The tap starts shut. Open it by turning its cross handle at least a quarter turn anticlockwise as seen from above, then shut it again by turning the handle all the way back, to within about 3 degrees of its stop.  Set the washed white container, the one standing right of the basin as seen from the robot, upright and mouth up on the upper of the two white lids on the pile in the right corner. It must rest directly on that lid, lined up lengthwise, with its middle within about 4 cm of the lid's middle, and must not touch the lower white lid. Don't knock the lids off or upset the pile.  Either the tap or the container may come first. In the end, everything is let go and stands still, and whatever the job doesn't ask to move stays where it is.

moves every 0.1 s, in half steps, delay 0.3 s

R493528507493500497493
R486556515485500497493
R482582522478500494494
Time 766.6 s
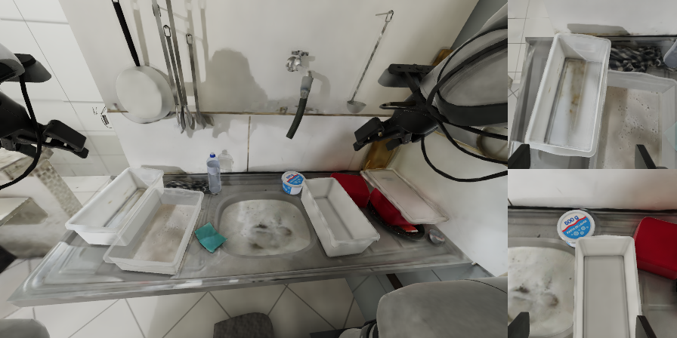C537 R581556347496587550600500509089e582512195 L400559329495587549600501509089e435512181

R482572526480500493500
R479576530480502493492
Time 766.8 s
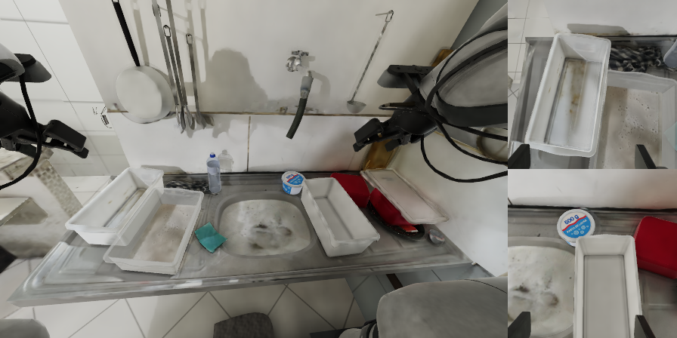C537 R581557347496587549600500509085e582511195 L400559329495587549600501509089e435512181

R478578533480502492492
R476586535478502492492
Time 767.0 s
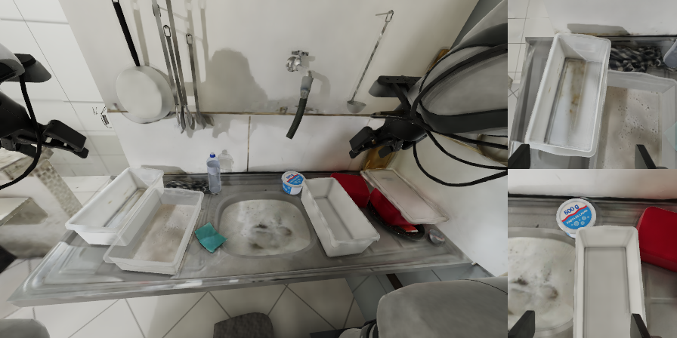C537 R580563347497590544600499509082e582508198 L400559329495587549600501509089e435512181

R481570530482502493500
R482572532480502493492
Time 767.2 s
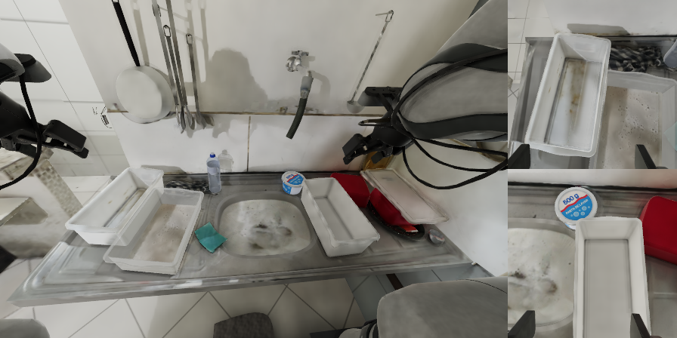C537 R578569349498592540600498509078e581504203 L400559329495587549600501509089e435512181

R482574534478502492492
R478578537478502490495
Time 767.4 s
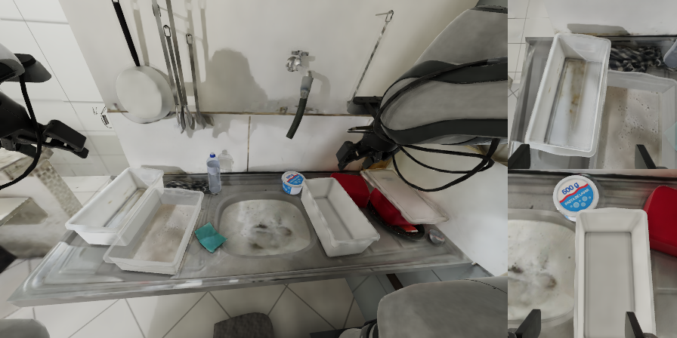C537 R577575350499594535600497509074e581499208 L400559329495587549600501509089e435512181

R482562536480502492500
R483568540480502492493
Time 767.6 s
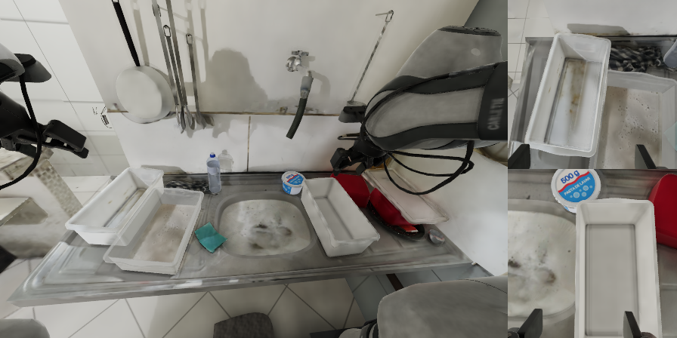C537 R576581351500595530600497509068e580495214 L400559329495587549600501509089e435512181

R483572542480502492492
R481578542478502490493
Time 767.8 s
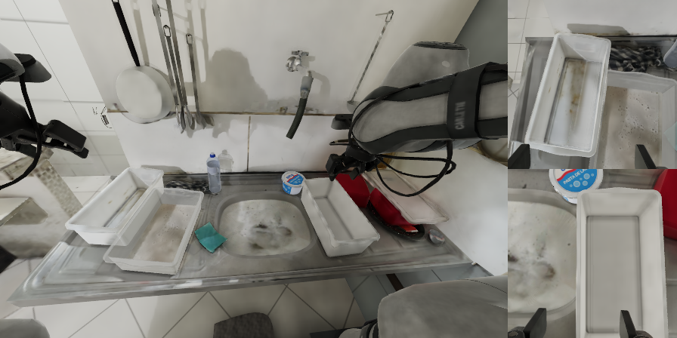C537 R574587352502597525599496509066e580491221 L400559329495587549600501509089e435512181

R483566538480500492500
R483560538482500491492
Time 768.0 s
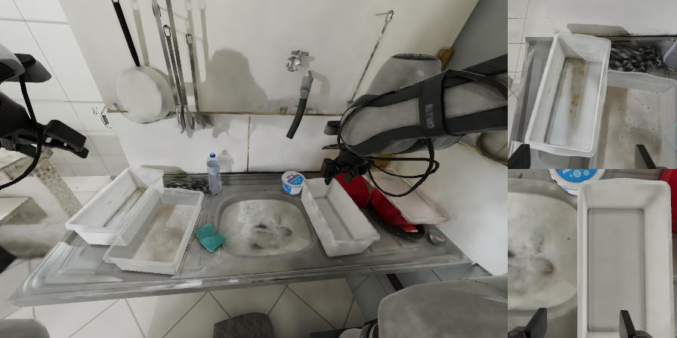C537 R573593354503598520599495510062e579488228 L400559329495587549600501509089e435512181

R485552537486502492492
R488544533488502492494
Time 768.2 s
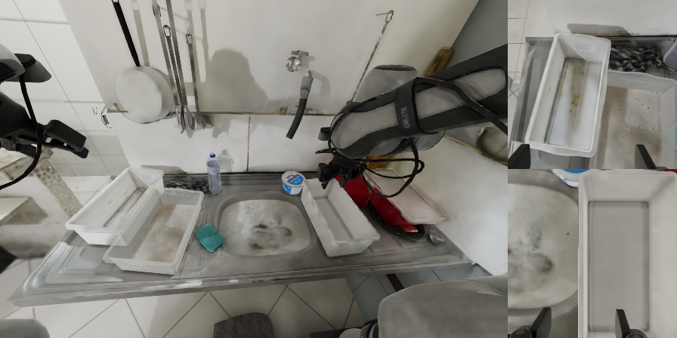C537 R572598355505599515599494510058e578485236 L400559329495587549600501509089e435512181

R489538530491502494500
R491530526491500494500
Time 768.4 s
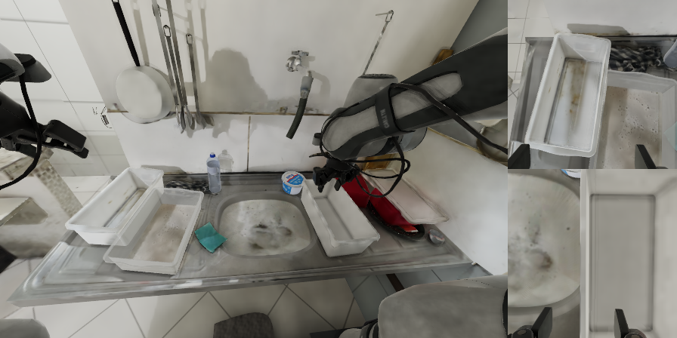C537 R571603357506599510599493510053e576484244 L400559329495587549600501509089e435512181

R492522524493500495500
R492518524495502495500
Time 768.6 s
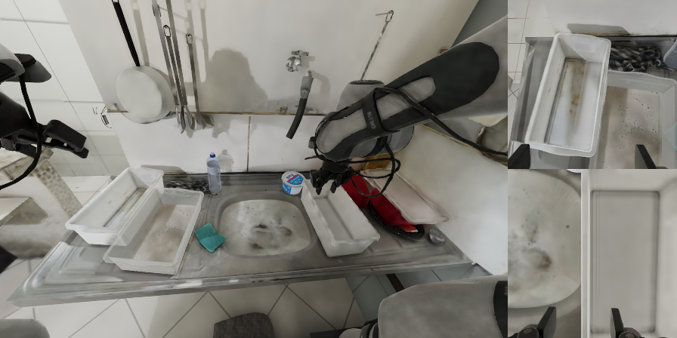C537 R570607358507600507599492510050e576483250 L400559329495587549600501509089e435512181

R494514522495502495500
R493514520497502494500
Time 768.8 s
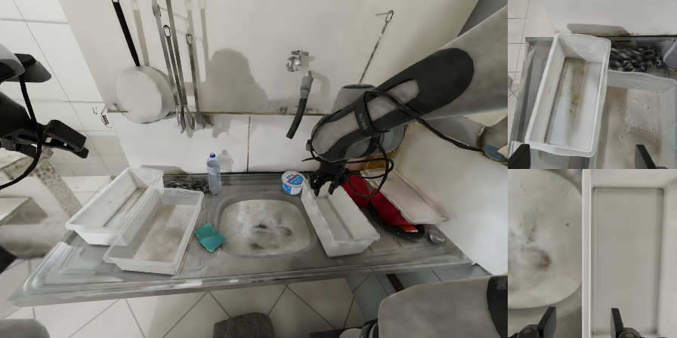C537 R569610359508600504599492511050e575483254 L400559329495587549600501509089e435512181

R493514518497500494500
R493510516
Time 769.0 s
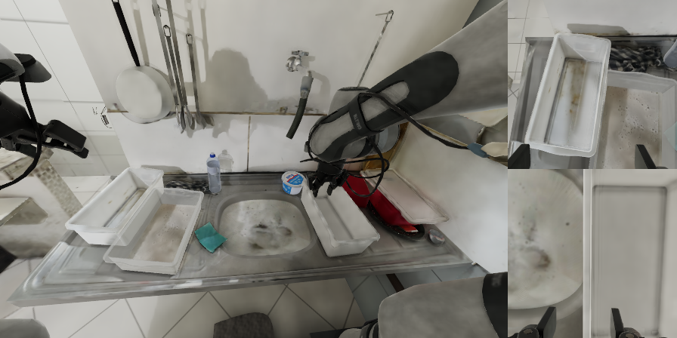C537 R569612359508600503599491511050e575482257 L400559329495587549600501509089e435512181

R495504515
R497500515
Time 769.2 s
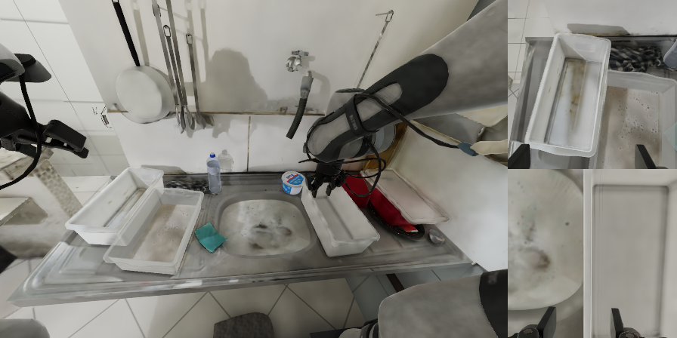C537 R569613360509600501599491511050e574483259 L400559329495587549600501509089e435512181

R499496514
R498494513
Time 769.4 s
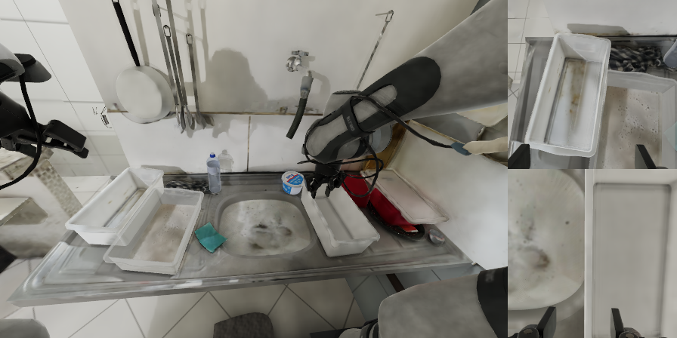C537 R568614360509600500599491511050e574483261 L400559329495587549600501509089e435512181

R498496511
R497498507
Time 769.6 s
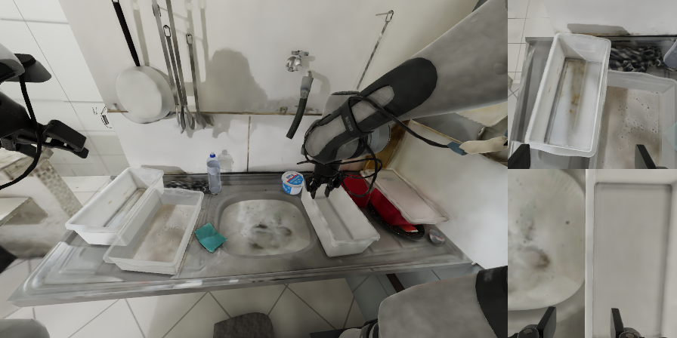C537 R568614360510600500599490511050e574483262 L400559329495587549600501509089e435512181

hold
hold
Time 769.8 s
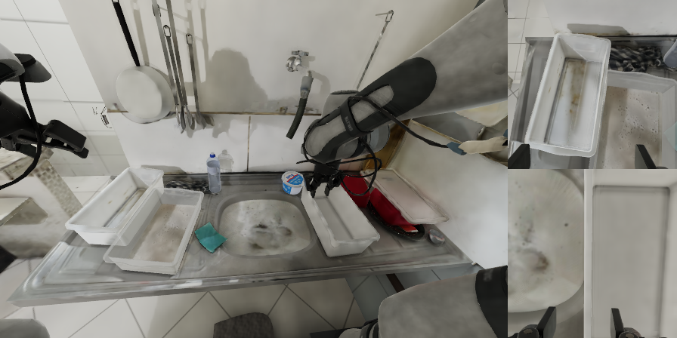C537 R568614361510599501599490511050e574483262 L400559329495587549600501509089e435512181

hold
hold
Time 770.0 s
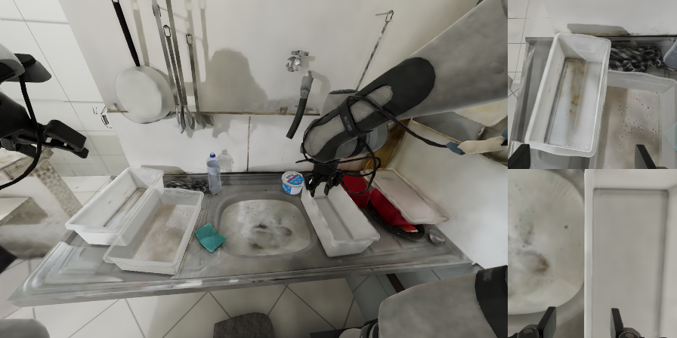C537 R568614362511599501599489511050e574483262 L400559329495587549600501509089e435512181

hold
hold
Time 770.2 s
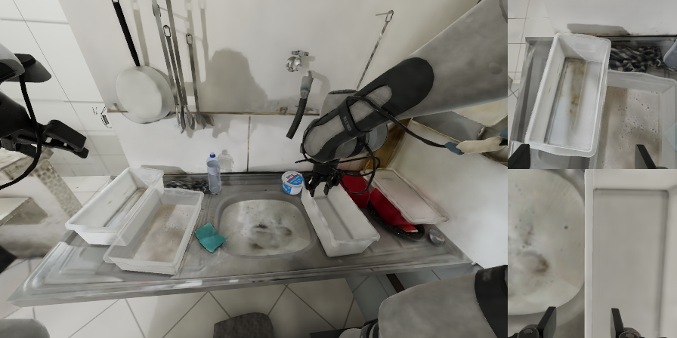C537 R568614362511599501599489511050e574483263 L400559329495587549600501509089e435512181

R504528499
R508558500
R508568500
R512588498
R516596497
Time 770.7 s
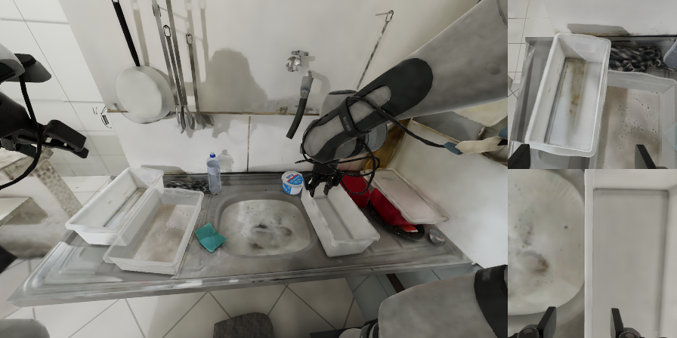C537 R568615362511599501599489511050e574483264 L400559329495587549600501509089e435512181

R518582497
R520568496
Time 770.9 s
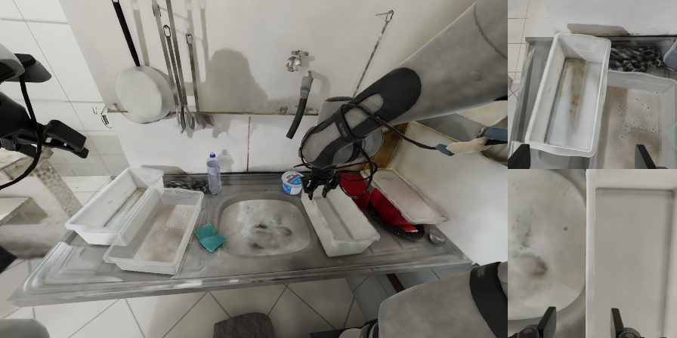C537 R567620363511599501599489511050e573483268 L400559329495587549600501509089e435512181

R518554497
R516532497500502502460
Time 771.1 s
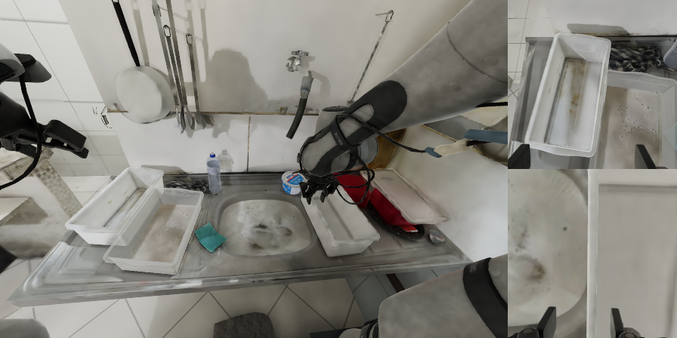C537 R568626363511599501599489512050e573484273 L400559329495587549600501509089e435512181

R514516497500502502460
R512506498502502502460
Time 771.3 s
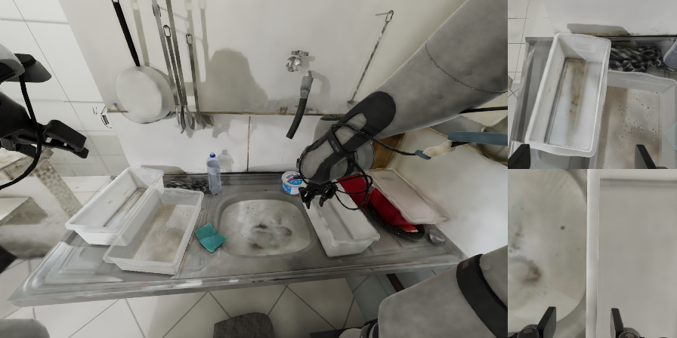C537 R568632363511599500599489512050e572485277 L400559329495587549600501509089e435512181

R510500500502502502463
R510498500502502502472
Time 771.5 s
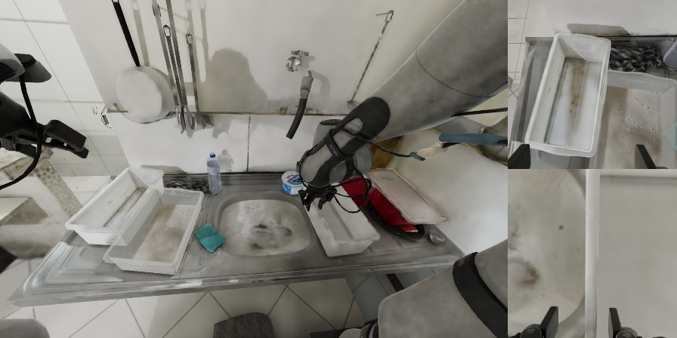C537 R569634362511599500599489511042e572486280 L400559329495587549600501509089e435512181

R510498498502502502482
R508498499502500502489
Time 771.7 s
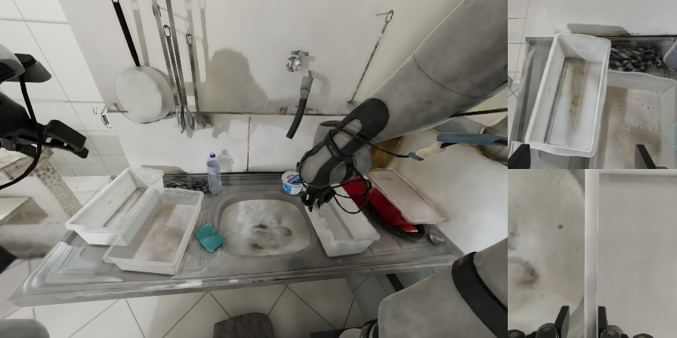C537 R569635362511599500599489511023e572486280 L400559329495587549600501509089e435512181

R506498497500500500489
R505498495500500500489
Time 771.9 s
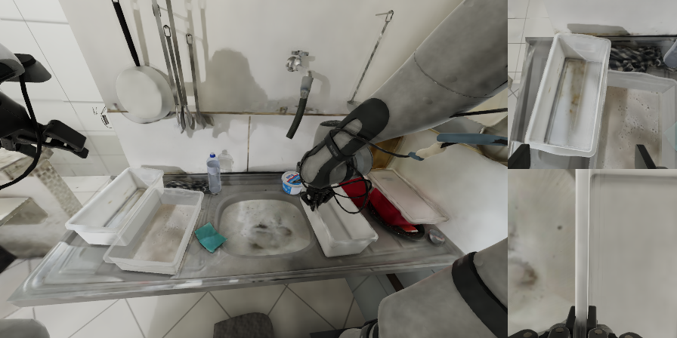C537 R569635363511599500599489511012e572486280 L400559329495587549600501509089e435512181

R503498495
R503498495
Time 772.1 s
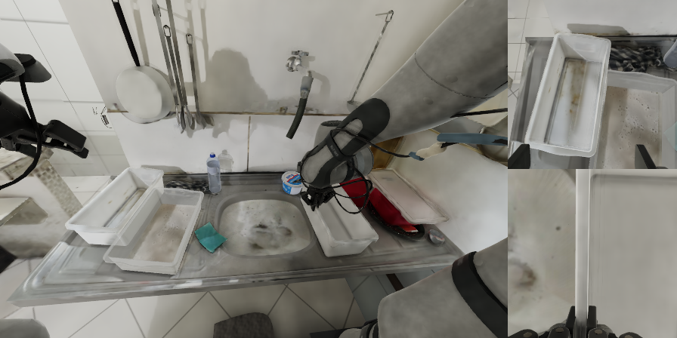C537 R570635363511599500599489510012e572486280 L400559329495587549600501509089e435512181

R503498495
R501498496
R501460496
R501422496
R504388497
R506362499
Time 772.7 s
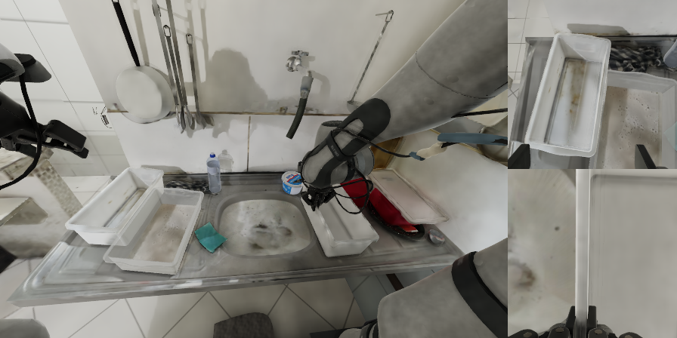C537 R570635363511599500599489510012e572486280 L400559329495587549600501509089e435512181

R516354501
R525356505
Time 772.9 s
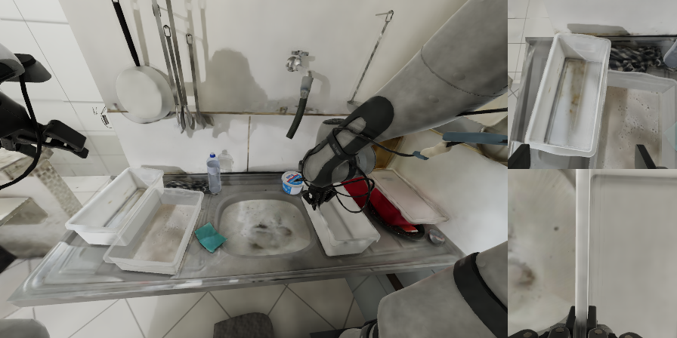C537 R570632363511599501599489510012e573485277 L400559329495587549600501509089e435512181

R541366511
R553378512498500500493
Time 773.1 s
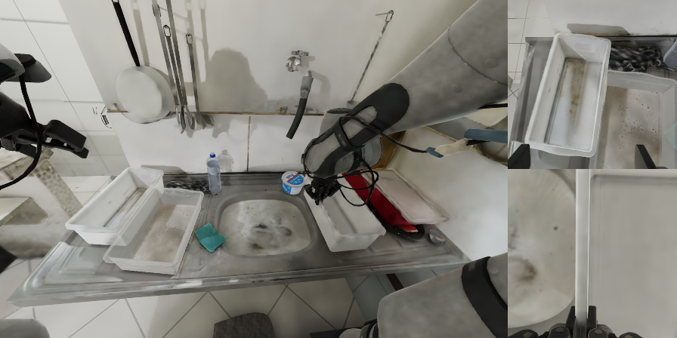C537 R571623363511599501599489510012e573484270 L400559329495587549600501509089e435512181

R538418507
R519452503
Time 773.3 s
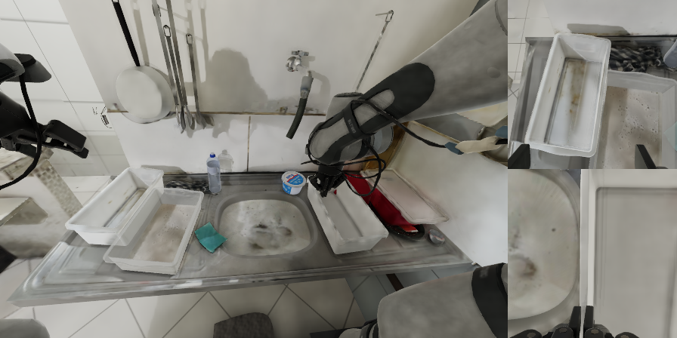C537 R574613364512599502599488510004e574483262 L400559329495587549600501509089e435512181

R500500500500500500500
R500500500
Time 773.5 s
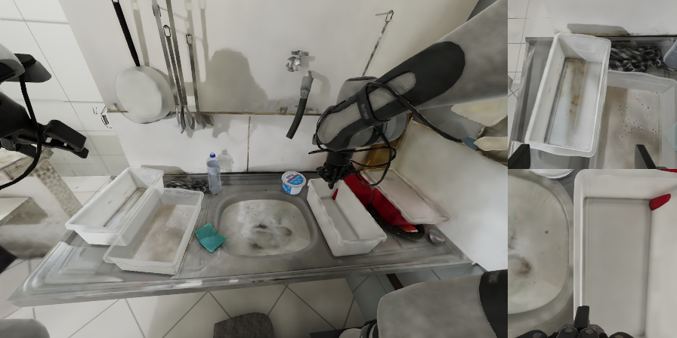C537 R579604365512599503599488509000e575482257 L400559329495587549600501509089e435512181

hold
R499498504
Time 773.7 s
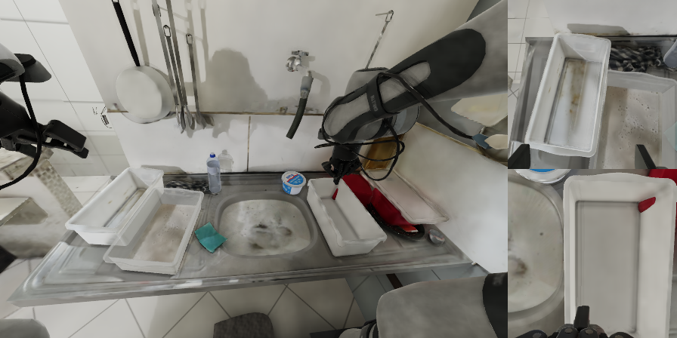C537 R581601365512599504599488508000e576483255 L400559329495587549600501509089e435512181

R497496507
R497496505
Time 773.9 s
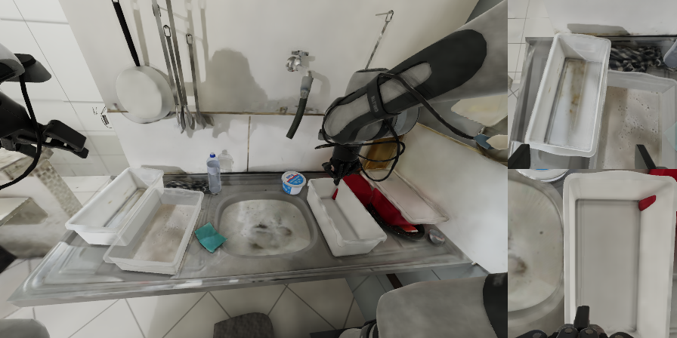C537 R581601364512599504599488508000e576483254 L400559329495587549600501509089e435512181

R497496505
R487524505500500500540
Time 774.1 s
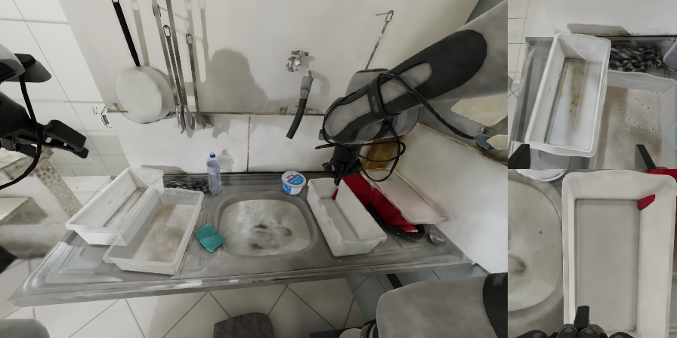C537 R581601364512599504599488508000e576483254 L400559329495587549600501509089e435512181

R476554502498500500540
R476554500498500500540
R469576498494500501537
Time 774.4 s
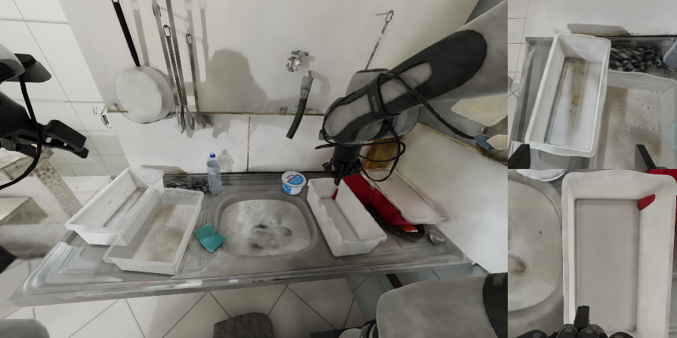C537 R581601364512599504599488508002e576483254 L400559329495587549600501509089e435512181

R465586496494502501529
R469570500496504501520
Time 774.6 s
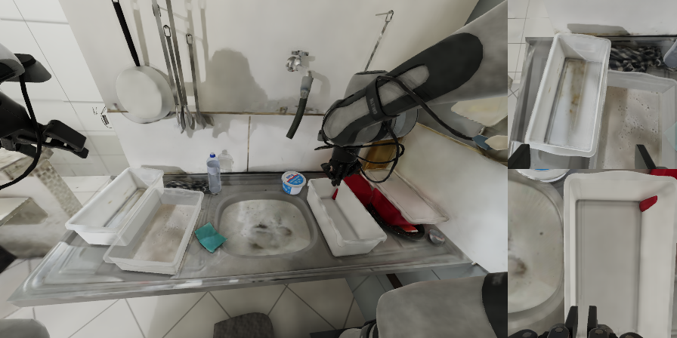C537 R580604365512599504599488509017e576483256 L400559329495587549600501509089e435512181

R471580499496504501511
R474586501496504503500
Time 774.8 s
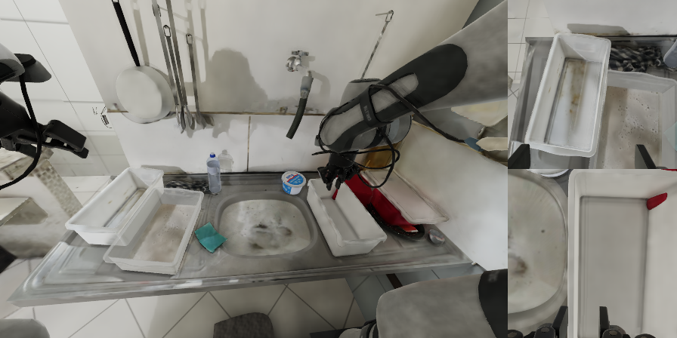C537 R579608364512599503599488510035e575483259 L400559329495587549600501509089e435512181

R480570500
R486580501
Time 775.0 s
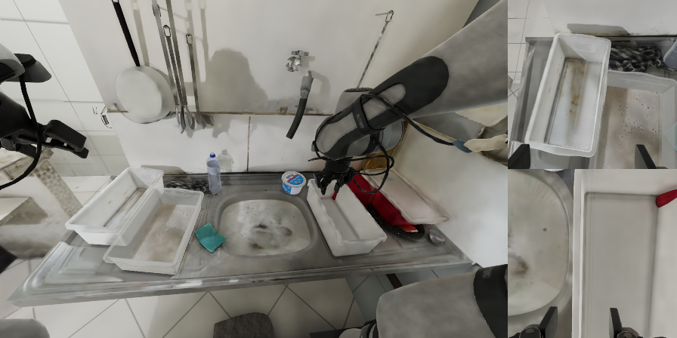C537 R578613364511599502599488510049e575483262 L400559329495587549600501509089e435512181

R492588501
R494576501
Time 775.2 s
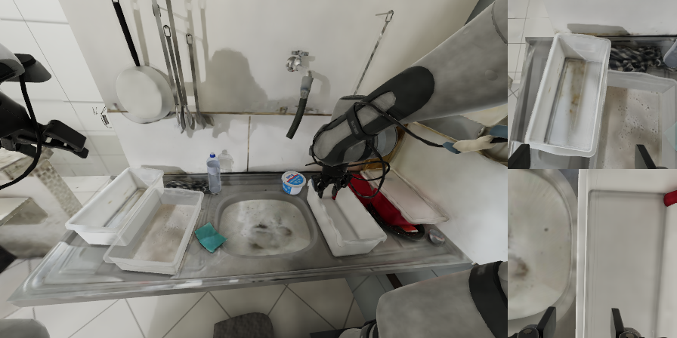C537 R577618364511599502599489511050e574483266 L400559329495587549600501509089e435512181

R498568500498506498500
R502556502500506498500
